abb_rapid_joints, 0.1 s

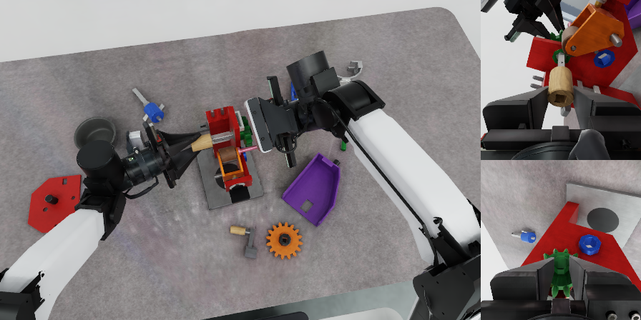R joints 17 117 108 -52 -25 -78, 456 -81 186, 31 54 -79, -91 -8 -41, 18. L joints -14 113 65 38 55 -101, 449 43 181, 35 -93 -10, -36 -4 -93, 27. Camera 162 1 748, 38 -6 -92, -16 -99 0
T_ROB_R: MoveAbsJ [17.1,116.6,108.3,-52.0,-24.8,-77.8], vmax, fine, tool0;
T_ROB_R: g_MoveTo 17.8;
T_ROB_L: MoveAbsJ [-14.0,112.7,65.0,37.9,54.7,-100.7], vmax, fine, tool0;
T_ROB_L: g_MoveTo 27.3;

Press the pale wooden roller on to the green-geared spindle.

T_ROB_R: MoveAbsJ [18.1,117.0,108.9,-51.9,-24.6,-77.6], vmax, fine, tool0;
T_ROB_R: g_MoveTo 0.0;
T_ROB_L: MoveAbsJ [-14.8,113.4,66.0,37.4,54.7,-101.0], vmax, fine, tool0;
T_ROB_L: g_MoveTo 0.0;
